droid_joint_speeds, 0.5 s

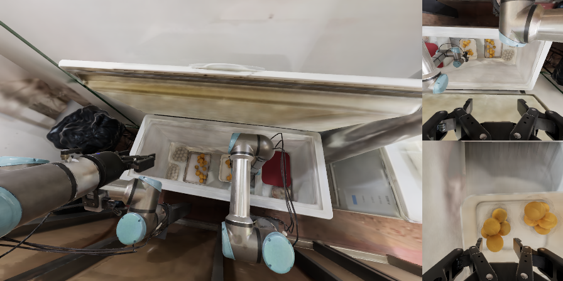R joints 91 1 97 -189 -83 -88, 477 -135 133, 2 11 -99, -100 5 -2, 64. L joints 1 -143 107 -55 -60 -89, 263 201 1045, 49 -2 -87, 4 100 0, 87. Camera 172 -72 1448, 36 11 -92, 11 -99 -8

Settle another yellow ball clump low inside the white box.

[0.00, 0.00, -0.02, 0.02, 0.00, -0.08, 0.28, 0.00, 0.00, 0.00, 0.00, 0.00, 0.00, 0.00]
